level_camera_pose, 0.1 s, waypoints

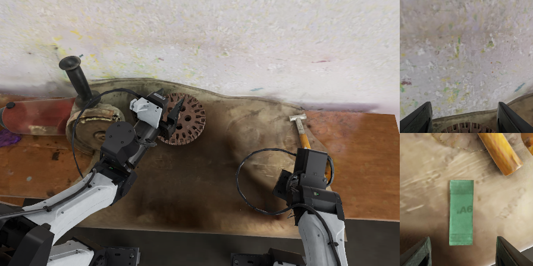R 252 741 157, 21 93 31, 90 -5 -44, 55. L -75 602 350, 49 6 87, 87 5 -49, 55. Camera 822, 0 92 39, 100 0 0
R563685289521593531590495456055 L481651338549506587587505451055

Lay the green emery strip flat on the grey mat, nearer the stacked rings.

R562692289521592533590495456055 L481650338548506587587505451055
